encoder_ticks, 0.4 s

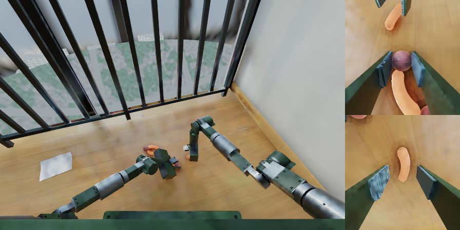R joints 140 -99 -131 -26 23 75 -59, 581 -123 43, -1 -6 -100, 100 -6 0, 49. L joints -99 -98 138 -60 -24 35 34, 525 -28 24, 24 -59 -77, -93 -37 0, 33. Torso joints 221. Base. Camera 143 2 954, 63 0 -77, 0 -100 0
3639,920,560,1749,2309,2905,1376,49,923,936,3621,1368,1777,2451,2438,33,221,0,0,2048

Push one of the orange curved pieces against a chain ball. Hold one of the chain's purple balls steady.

3639,909,559,1791,2311,2868,1368,50,923,936,3621,1368,1777,2451,2438,20,221,0,0,2048
